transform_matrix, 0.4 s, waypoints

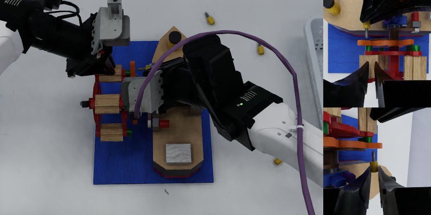R 363 19 150, 43 75 -51, 71 7 70, 12. L 358 98 171, 4 -76 -65, -100 -5 0, 9. Camera 4 4 860, 37 0 -93, 2 -100 1
right matrix: -0.558 0.712 0.426 0.363 0.657 0.067 0.751 0.019 0.506 0.699 -0.505 0.150; gripper: 0.012
left matrix: 0.029 -0.999 0.038 0.358 -0.647 -0.048 -0.761 0.098 0.762 -0.003 -0.647 0.171; gripper: 0.009

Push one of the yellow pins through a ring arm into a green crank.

right matrix: -0.562 0.705 0.433 0.366 0.660 0.067 0.749 0.021 0.499 0.706 -0.502 0.152; gripper: 0.000
left matrix: 0.027 -0.999 0.037 0.358 -0.646 -0.046 -0.762 0.098 0.763 -0.003 -0.646 0.171
